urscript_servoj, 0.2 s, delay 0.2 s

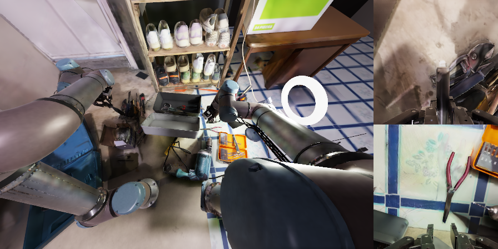R joints 85 -85 120 -122 -79 -108, 462 -115 119, -2 21 -98, -97 -23 -3, 28. L joints 110 -68 89 -111 -90 141, 537 603 171, 0 0 -100, 87 -49 0, 20. Camera 77 -3 770, 47 5 -88, 5 -100 -3
servoj([1.4774, -1.4898, 2.0906, -2.1313, -1.3714, -1.8863]) # right
rq_move(175) # right
servoj([1.9235, -1.1933, 1.5548, -1.9389, -1.5716, 2.4530]) # left
rq_move(197) # left

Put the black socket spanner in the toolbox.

servoj([1.4337, -1.5315, 2.1508, -2.1382, -1.3421, -1.7610]) # right
rq_move(173) # right
rq_move(254) # left
